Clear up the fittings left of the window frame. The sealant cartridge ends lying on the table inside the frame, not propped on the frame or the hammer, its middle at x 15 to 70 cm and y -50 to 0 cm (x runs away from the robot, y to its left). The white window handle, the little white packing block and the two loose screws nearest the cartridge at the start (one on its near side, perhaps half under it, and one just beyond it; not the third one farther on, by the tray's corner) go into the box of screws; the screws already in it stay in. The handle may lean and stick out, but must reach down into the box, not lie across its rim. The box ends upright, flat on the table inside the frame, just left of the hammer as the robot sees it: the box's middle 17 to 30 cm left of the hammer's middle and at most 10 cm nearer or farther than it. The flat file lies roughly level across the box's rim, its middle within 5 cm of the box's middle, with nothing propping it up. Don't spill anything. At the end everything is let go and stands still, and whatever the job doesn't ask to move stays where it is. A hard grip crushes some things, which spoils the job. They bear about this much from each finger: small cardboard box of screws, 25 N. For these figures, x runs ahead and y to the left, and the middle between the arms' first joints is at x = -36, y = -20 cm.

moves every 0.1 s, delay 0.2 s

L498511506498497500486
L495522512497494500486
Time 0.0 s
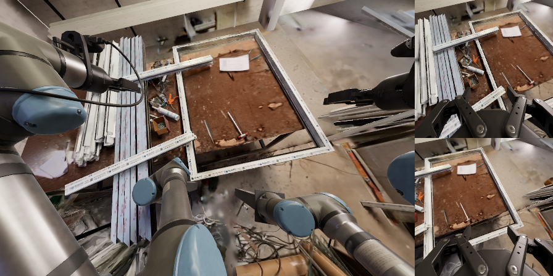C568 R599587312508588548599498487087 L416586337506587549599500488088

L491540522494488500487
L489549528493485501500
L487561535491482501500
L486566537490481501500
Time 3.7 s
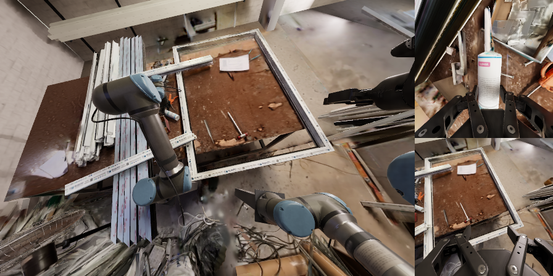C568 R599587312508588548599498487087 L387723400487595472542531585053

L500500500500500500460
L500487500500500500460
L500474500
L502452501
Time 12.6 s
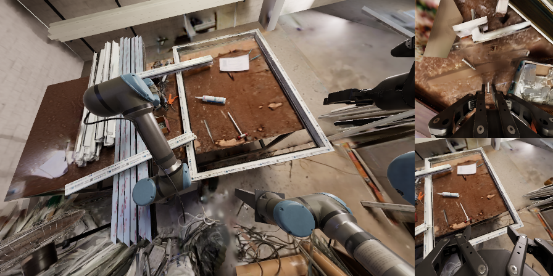C568 R599587312508588548599498487087 L385726413500600500423500564019

L500501501
L500501501
L500501501
L500500500
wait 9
L500500500500500500481
L500500500500500500481
L500500500500500500482
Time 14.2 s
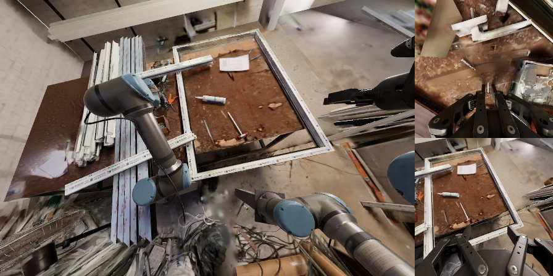C568 R599587312508588548599498487087 L385726414500600500423500564019

L500500499500500500494
L500500500500500500494
L500500500500500500494
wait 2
L500489500
L500478500
L499458500
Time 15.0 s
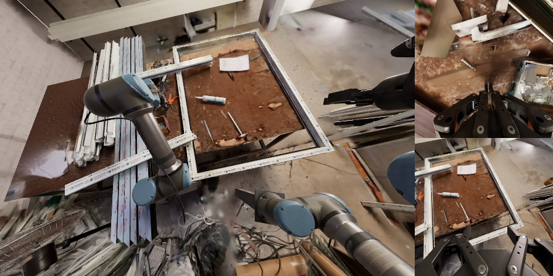C568 R599587312508588548599498487087 L385726414500600500423500564006

L499448501
L500440488500507500494
L500439477500515500494
L500454457501526500494
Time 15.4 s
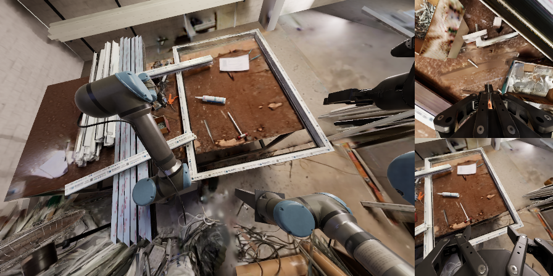C568 R599587312508588548599498487087 L385712413501600500423501564006

L500470448501532500494
L501489439501536500494
L500493440500536501494
L500499441500535501494
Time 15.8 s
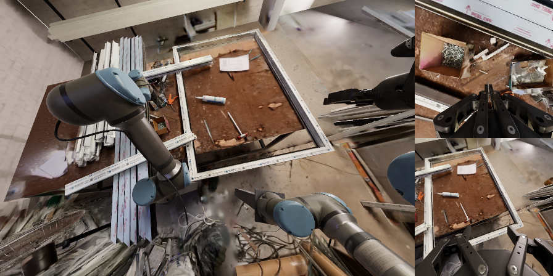C568 R599587312508588548599498487087 L385698397501600500448501585006

L500498444500534501494
L500499451501529500494
L499499458501526500494
L499499468501519500494
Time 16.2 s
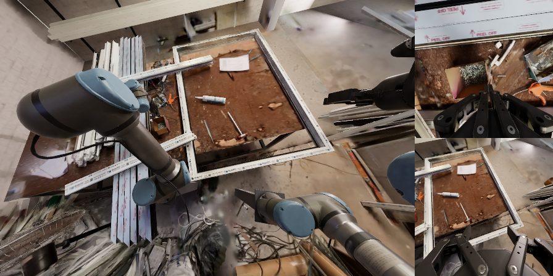C568 R599587312508588548599498487087 L386697376500600499489501599006

L500499474500516500494
L500498484500509501494
L499498490500507501494
L499498497
